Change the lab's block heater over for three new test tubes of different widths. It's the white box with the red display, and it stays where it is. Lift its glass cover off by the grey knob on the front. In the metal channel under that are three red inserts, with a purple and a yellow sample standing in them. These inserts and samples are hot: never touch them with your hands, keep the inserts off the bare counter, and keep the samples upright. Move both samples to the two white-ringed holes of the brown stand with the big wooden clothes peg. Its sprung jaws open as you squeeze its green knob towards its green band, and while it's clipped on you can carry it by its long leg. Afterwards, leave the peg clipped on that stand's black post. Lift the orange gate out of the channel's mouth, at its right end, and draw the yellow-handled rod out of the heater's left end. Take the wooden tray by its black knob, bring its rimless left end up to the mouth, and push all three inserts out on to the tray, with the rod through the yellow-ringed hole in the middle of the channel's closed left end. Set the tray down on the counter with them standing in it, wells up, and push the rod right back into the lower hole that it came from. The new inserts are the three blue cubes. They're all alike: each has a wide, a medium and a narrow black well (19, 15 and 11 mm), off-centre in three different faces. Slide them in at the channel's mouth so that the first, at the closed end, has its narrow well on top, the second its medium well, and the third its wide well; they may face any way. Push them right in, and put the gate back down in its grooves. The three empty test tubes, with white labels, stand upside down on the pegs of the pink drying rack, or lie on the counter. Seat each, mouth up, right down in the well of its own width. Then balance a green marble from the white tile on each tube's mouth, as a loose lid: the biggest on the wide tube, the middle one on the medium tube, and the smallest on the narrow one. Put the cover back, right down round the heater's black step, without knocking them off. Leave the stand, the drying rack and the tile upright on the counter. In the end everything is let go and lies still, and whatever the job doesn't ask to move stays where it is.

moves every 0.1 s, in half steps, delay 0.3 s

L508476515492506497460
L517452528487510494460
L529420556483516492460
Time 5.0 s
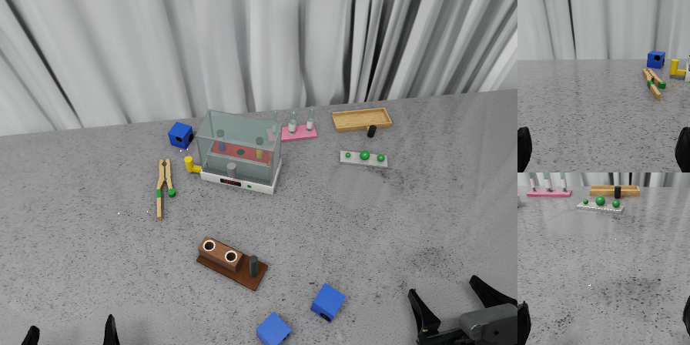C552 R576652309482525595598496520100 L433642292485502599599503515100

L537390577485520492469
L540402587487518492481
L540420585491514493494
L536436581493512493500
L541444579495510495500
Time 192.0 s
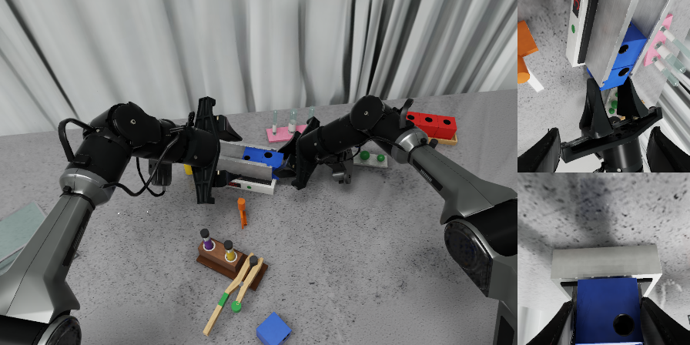C552 R510651372436576516476500403040 L491627357555573540499453588059

hold
hold
hold
hold
hold
R502500498500498500516 L483498476505506507477
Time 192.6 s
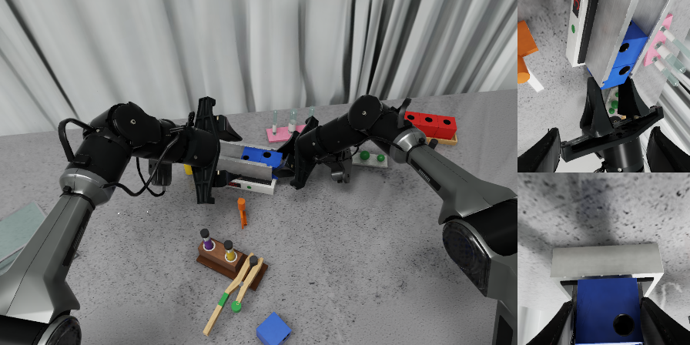C552 R509651372437576516476501403040 L491627357555573540499453588059

R500500498500498500516 L466496451510512515477
R500500500500498500513 L467492454512512516489
L462488451519518523500
L458490447523522527500
R521494496 L454496444526526533500
R541494491 L454498448526528535500
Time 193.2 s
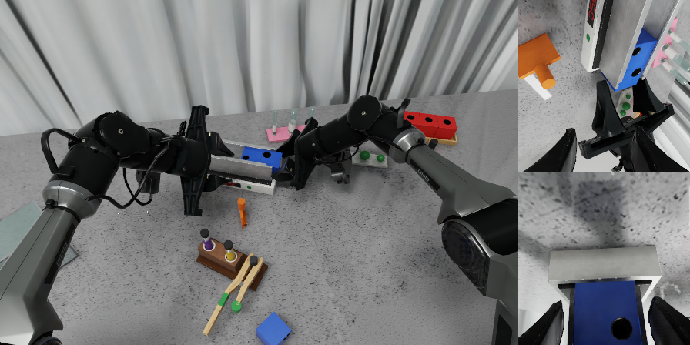C552 R509652372437576515477500403054 L486626350552575541507449586037

R560492487 L455500458526528537500
R566486486 L456504464526528537500
R537484458502492502508 L457506469526528537500
R510486431502482502508 L457508471526528537500
R493490441502482502500 L470508484519520528500
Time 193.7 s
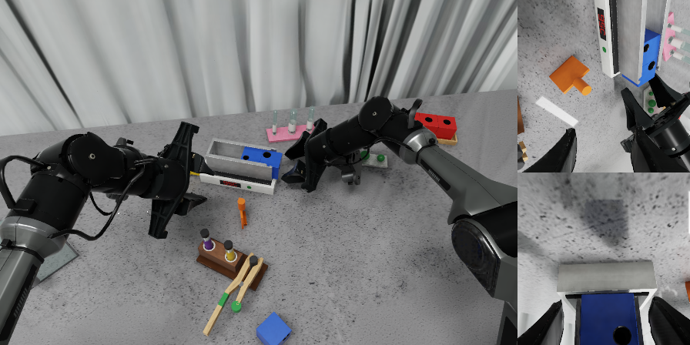C552 R516652371438577515478501402054 L479624340544577545532439573037

R486490434502480502500 L475508493517516524500
R483492423502476502500 L474510495515516524500
R481494409502472500500 L472510495517516526500
R484496432500478502500 L478510499512512520500
R484496430498478502500 L478510499514512520500
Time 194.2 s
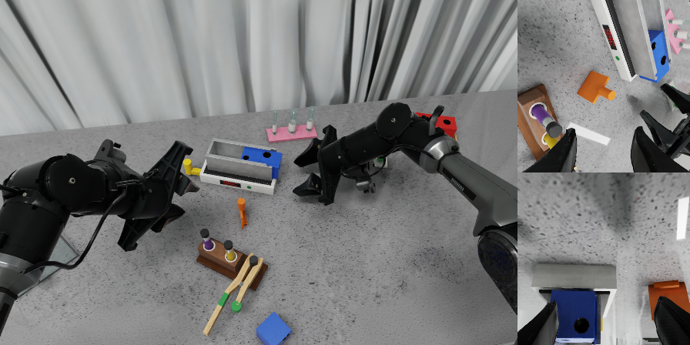C552 R519650359437577510490505401062 L472624334537578550554438556037

R483498421498476500500 L476510499515514522500
R481500405498472500500 L472510499517516526500
R487502428498478500500 L477510503513512522500
R487502426498478500500 L475510503513512522500
R488502420498476500500 L473510503515514524500
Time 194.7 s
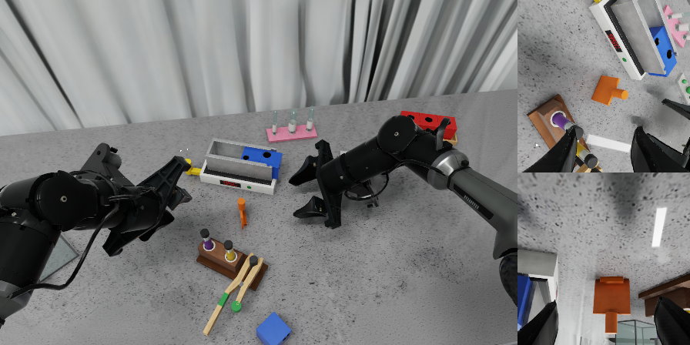C552 R517648347436577503504508400062 L469624331534577554565440545037

R485504406498470500500 L471510503517516526500
R489506428496478500500 L477510505513512522500
R487508426494476499500 L477510507513512522500
R488508420494476497500 L473510507515514524500
R485508406496470498500 L471510505517516528500
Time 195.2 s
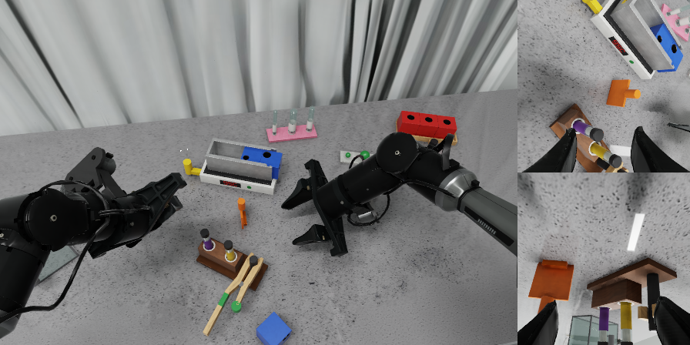C552 R513646330437578494523512403062 L465624328530575558577445532037

R491510426494478497500 L477510507513512524500
R493514425497476496500 L475510509513512524500
R494514419497474496500 L473510509515514524500
R491516406497470494500 L471510509519516528500
R495516429495476495500 L476508511513512522500
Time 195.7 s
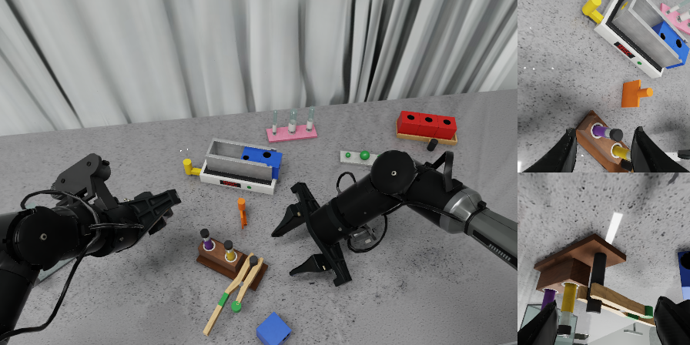C552 R511644318438578487536514408062 L462624326527574562585451521037

R495518427495476493500 L476508513513512522500
R496520421495474493500 L474508513515514524500
R493520410497472494500 L473508511517516526500
R497520429495478493500 L478508513513512522500
R501522458495488493500 L476506515517514524500
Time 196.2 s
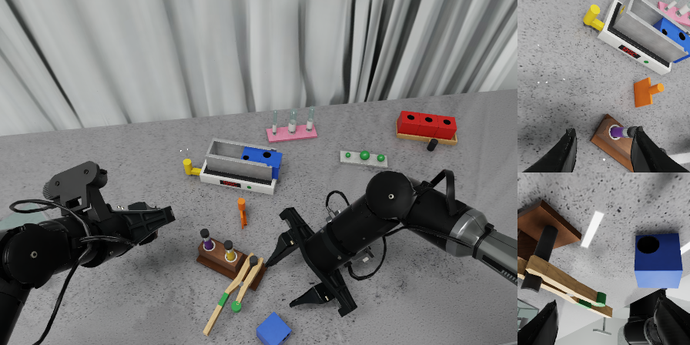C552 R508643304441578480551516415062 L459624324525571566591460508037

R504522482493494493500 L470506516522518531500
R505522491493498493500 L465506522526524535500
R505522493493498493500 L464504530527526540500
R505522493493498493500 L471504541522520533500
R505522493493498495500 L478504546517514524500
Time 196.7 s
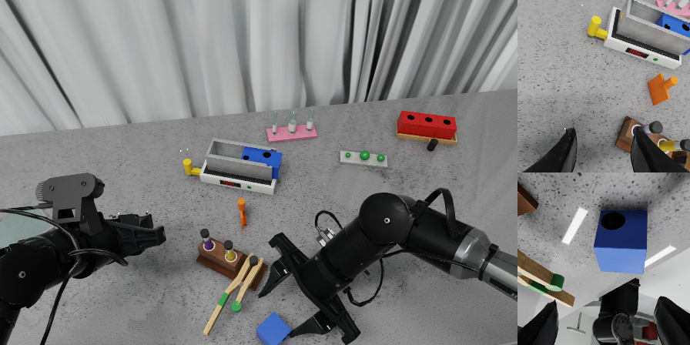C552 R507643294444579475560517422062 L454624323523565572597477490037

R503520492493498495500 L483506544512510518500
R503518492493498495500 L485510542508506513500
R500510496 L487512541507506511500
R500506496 L487510541505504511500
L487510541505504511500
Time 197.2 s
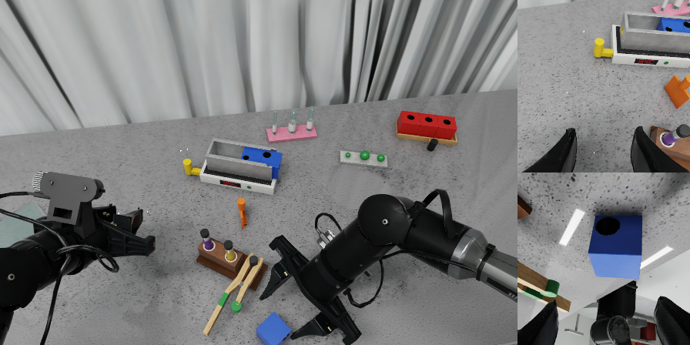C552 R508645293446580473561515422062 L451624327523559577597493476037

L485508539505502511500
L488504533505502507500
L488500529505500505500
L491500525
L491502523
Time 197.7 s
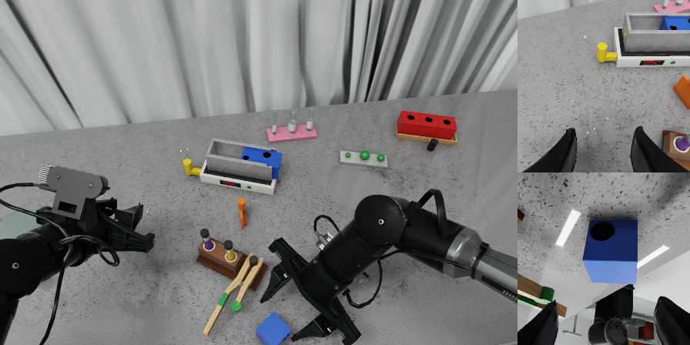C552 R508646293447580472561513422062 L450625330524559577596498472037

L491504523
L491504523
L494502517
L497498512
L497498506
